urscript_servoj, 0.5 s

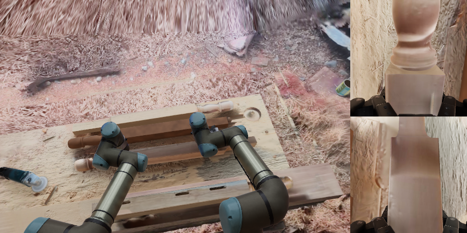R joints 97 -56 80 -115 -98 -84, 684 -196 103, 3 -14 -99, -100 -1 -3, 68. L joints 67 -60 81 -114 -93 66, 679 205 140, 3 -7 -100, 100 2 3, 68. Camera 0 -1 1483, 55 -4 -83, -16 -99 -5
servoj([1.6855, -0.9793, 1.3922, -2.0075, -1.7153, -1.4612]) # right
rq_move(58) # right
servoj([1.1631, -1.0526, 1.4144, -1.9883, -1.6319, 1.1596]) # left
rq_move(57) # left

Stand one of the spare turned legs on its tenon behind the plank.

servoj([1.7120, -1.1351, 1.4787, -2.0886, -1.5609, -1.2998]) # right
rq_move(174) # right
servoj([1.1409, -1.1719, 1.2249, -1.7324, -1.4094, 1.2705]) # left
rq_move(175) # left
